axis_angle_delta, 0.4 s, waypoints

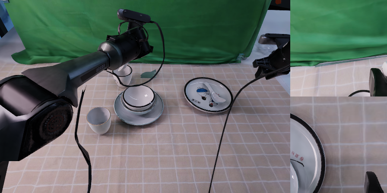R 503 -391 122, 33 0 -94, -1 -100 0, 29. L 570 82 184, 84 15 -52, 2 -97 -25, 6. Camera 14 31 518, 68 -2 -73, 1 -100 3

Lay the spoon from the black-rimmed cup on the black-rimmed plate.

right gripper: 2.9
left position: -1.0 -2.9 2.7; rotation: 0.53 -0.14 -0.84 12.6; gripper: 0.0
